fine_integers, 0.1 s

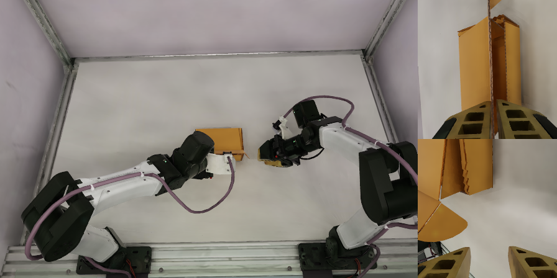R 266 -127 70, 0 70 -72, -1 -72 -70, 30. L 275 31 102, 58 -40 -71, -77 0 -64, 1. Camera -141 21 943, 49 2 -87, -1 -100 -3
26645,-12673,7049,-23688,53,70,2967,27455,3105,10168,-17793,20773,-10979,133

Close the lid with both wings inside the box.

26722,-12680,7187,-23676,27,4,3034,27034,2929,10026,-17886,20574,-11342,14
